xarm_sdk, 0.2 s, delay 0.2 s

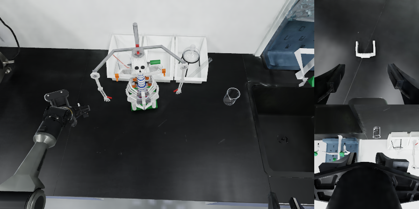R 209 -331 268, 85 -15 -50, 15 99 -4, 33. L 517 351 85, 46 23 -86, 37 -93 -5, 79. Camera 170 -13 839, 47 2 -88, 4 -100 0
right.set_servo_cartesian([209.2, -331.1, 267.7, -176.0, 60.0, 174.6])
right.set_gripper_position(286)
left.set_servo_cartesian([517.1, 350.6, 84.9, -177.0, -30.6, 20.3])
left.set_gripper_position(680)

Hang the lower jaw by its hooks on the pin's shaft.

right.set_servo_cartesian([209.2, -331.2, 267.8, -175.8, 60.1, 174.7])
right.set_gripper_position(295)
left.set_servo_cartesian([525.4, 357.7, 70.2, -179.5, -29.8, 22.5])
